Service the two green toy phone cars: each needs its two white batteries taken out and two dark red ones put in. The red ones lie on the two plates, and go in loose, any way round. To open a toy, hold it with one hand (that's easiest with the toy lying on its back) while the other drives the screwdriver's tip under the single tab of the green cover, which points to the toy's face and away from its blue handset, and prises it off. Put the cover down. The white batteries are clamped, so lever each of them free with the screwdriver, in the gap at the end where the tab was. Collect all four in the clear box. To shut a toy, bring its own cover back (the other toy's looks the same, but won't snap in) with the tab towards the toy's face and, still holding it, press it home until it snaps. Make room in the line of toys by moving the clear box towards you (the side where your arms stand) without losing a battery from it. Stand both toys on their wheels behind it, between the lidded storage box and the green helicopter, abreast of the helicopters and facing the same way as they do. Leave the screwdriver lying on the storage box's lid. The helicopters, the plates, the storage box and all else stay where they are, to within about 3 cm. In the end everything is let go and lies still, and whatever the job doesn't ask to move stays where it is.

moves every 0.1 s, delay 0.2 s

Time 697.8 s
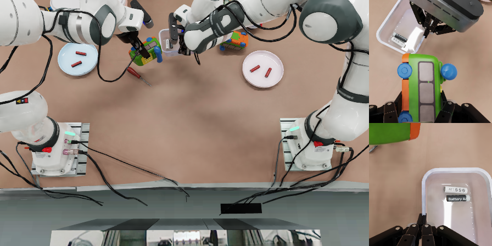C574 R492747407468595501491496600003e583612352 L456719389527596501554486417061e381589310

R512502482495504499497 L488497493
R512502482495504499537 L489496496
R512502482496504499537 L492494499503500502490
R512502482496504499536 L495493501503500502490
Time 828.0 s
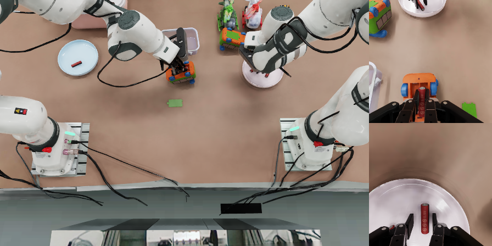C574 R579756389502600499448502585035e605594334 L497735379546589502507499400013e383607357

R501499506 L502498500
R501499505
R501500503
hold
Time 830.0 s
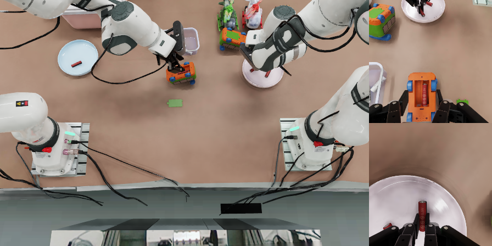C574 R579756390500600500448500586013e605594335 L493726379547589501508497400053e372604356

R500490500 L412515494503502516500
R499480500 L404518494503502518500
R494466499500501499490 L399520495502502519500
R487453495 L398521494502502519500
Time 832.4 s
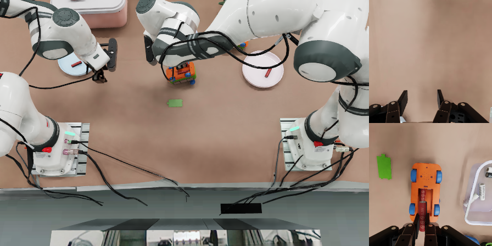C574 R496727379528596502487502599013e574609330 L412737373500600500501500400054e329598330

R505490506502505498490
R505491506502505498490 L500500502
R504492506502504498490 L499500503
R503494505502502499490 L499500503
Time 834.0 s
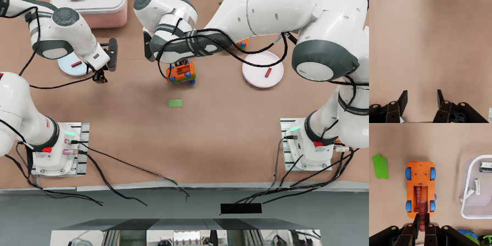C574 R497724382530595502491500600013e573609330 L412737373501600500501500400054e328599331

R499506498501500495490
R497513498501501491490
R493521498502501488490
R487529502502500487490
R486531505502500490490
R488530507502500493490
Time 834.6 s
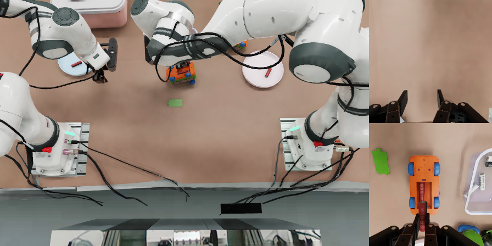C574 R499725379538593503492500600013e571611330 L412737373501600500501500400054e328599331

R492525508501500496490
R496518508 Le496503504
R496510507 Le496504504
R495505507
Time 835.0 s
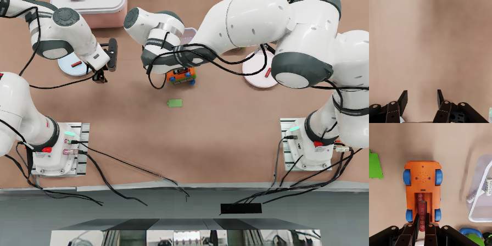C574 R498733379544590504492499600013e565618331 L412737373500600500501500400054e328599331

R494504507 L502500499
R494504507 L502500499
R495504506501500499514
R496505505500500499511
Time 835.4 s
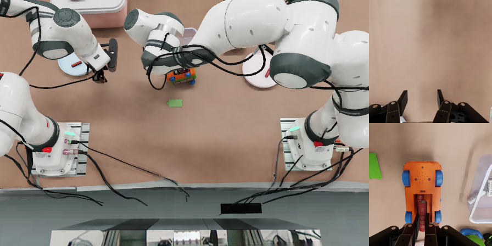C574 R498734380544590504492499600013e564619331 L412737373499600501501501400054e328599331

R498504503500499499511
R499503501 L501499499
L502498499
R502501499 L502498499
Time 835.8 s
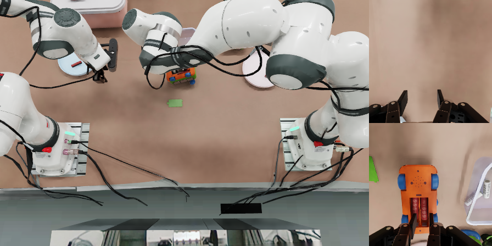C574 R497735381545589505492498600024e563621331 L412738373499600500501500400054e328599332

R502501499 L502498499
R502501499 L502498498
R502501499 L501499498
R502501499
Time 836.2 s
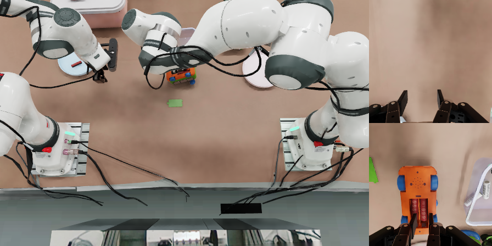C574 R496735381545589505492498600024e562621331 L412737373499600500501500400054e328599332

R502501499
R498493499
R494485498
R490473498500500503540 L508501496
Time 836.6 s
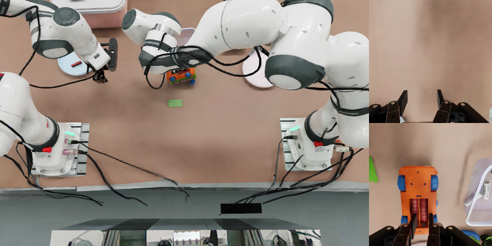C574 R496735381545589505492499600024e562621331 L412737373500600500501500400054e327600332

R484462498500500506540 L517501493
R488462497499500513540 L535502486
R496464495498500518540 L550503482e547490524
R506473493497501527538 L568504478e570485525
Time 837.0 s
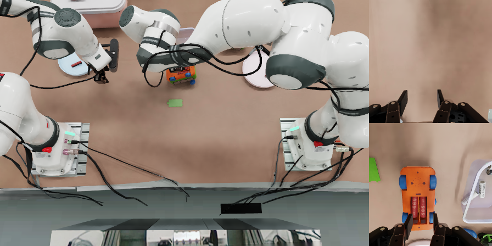C574 R494731382543590506491498600044e564619331 L414737372500600500501500400054e328600334

R516481490495501534525 L578505477
R525488486493502539513 L583506480502499502500
R531490484493502542500 L583506485505499503500
R527490482494502531500 L560504498507499503500
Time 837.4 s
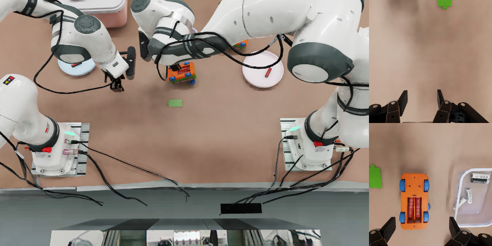C574 R491726384521598506489496599088e574609330 L434737361503600494500494400054e340600344

R527492482495502531500 L558502502509499502500
R515491482496502522500 L541499508508498501500
R513495486497502527500 L552499501506498500500
R512496489497503527500 L559498496505498499500
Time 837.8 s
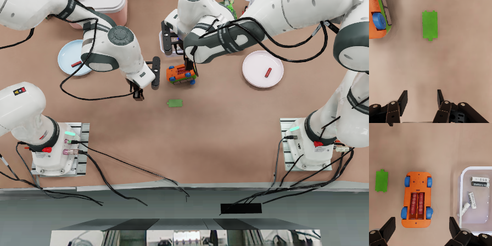C574 R498726383489599501490498599089e590598329 L453740353499600495500495400054e364598347

R513498493498502528500 L567497491504498498500
R517499497499503526500 L564494488503499498500
R517497498499503524500 L556494488
R515498499499503524500 L542495494
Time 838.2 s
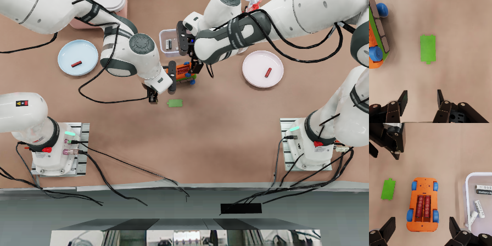C574 R501729380464593496489500599089e596595328 L468741350499600499501499400054e377599347

R514499500499503525500 L532497499
R513500500500503524500 L521498504
R511502500499503523500 L515497505
R508501500499503518500 L511495506
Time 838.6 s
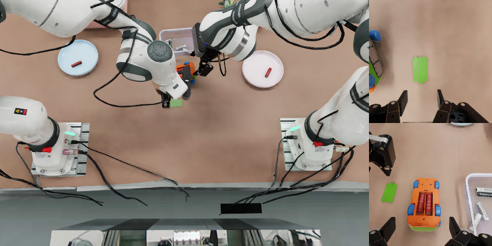C574 R505732380444582494489500599089e597595330 L479741346499600500500500400054e385602349

R505500501499503513500 L510494505
R502498501499504508500 L509493505
R499496501499504505500 L509492505
R499495501499504503500 L508493505
